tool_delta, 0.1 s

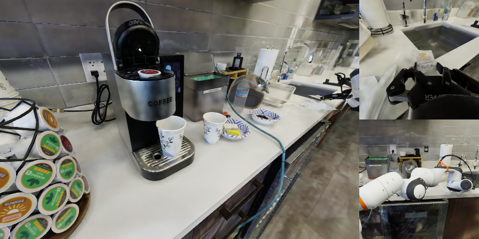R 1045 340 949, -5 51 86, 100 0 6, 67. Camera 379, 2 50 87, 100 -3 0

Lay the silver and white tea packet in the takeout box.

R531478454503499499460
